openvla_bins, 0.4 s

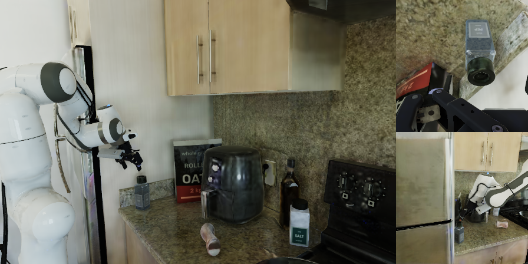R -322 186 1236, 22 84 49, -89 -3 46, 89. Camera 568, -2 -99 -13

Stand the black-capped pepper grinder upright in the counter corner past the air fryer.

128 128 128 128 128 128 255
